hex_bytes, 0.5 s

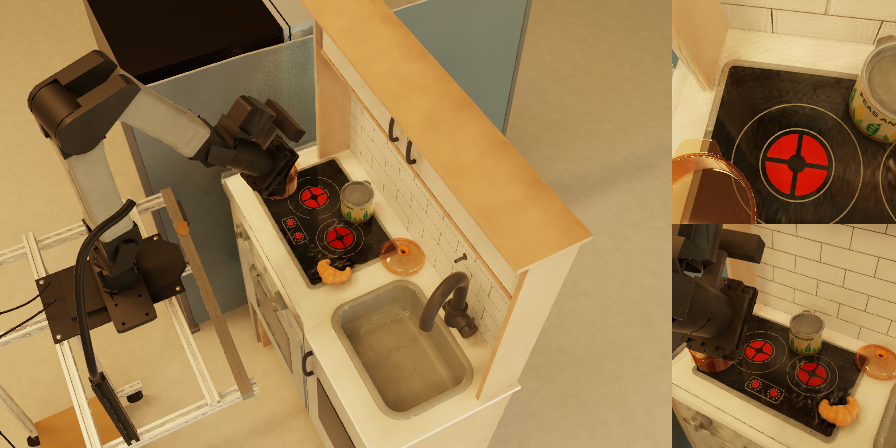R -112 1056 885, 53 75 40, 59 1 -80, 25. Camera 1139, 0 80 60, 100 0 0

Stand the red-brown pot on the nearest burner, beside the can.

7E579D86482C7AD7B9A7A
